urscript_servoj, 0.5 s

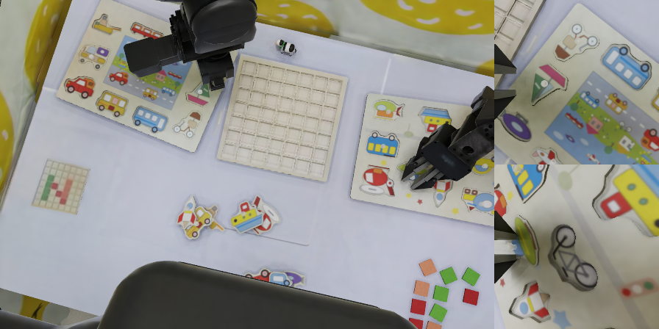R joints -97 -34 155 -74 171 44 -33, 328 -258 29, -40 20 -89, -45 -89 0, 15. L joints -96 24 -123 -87 -80 -61 -5, 405 152 73, -3 3 -100, 85 52 -1, 17. Camera 149 20 821, 15 4 -99, 26 -97 0
servoj([-1.6919, -0.5860, 2.7007, -1.2911, 2.9789, 0.7742, -0.5708]) # right
rq_move(218) # right
servoj([-1.6802, 0.4119, -2.1508, -1.5203, -1.3879, -1.0701, -0.0934]) # left
rq_move(215) # left

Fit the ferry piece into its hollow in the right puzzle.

servoj([-1.8784, -0.5810, 2.7923, -1.5372, 2.8959, 0.6466, -0.5784]) # right
rq_move(215) # right
rq_move(213) # left
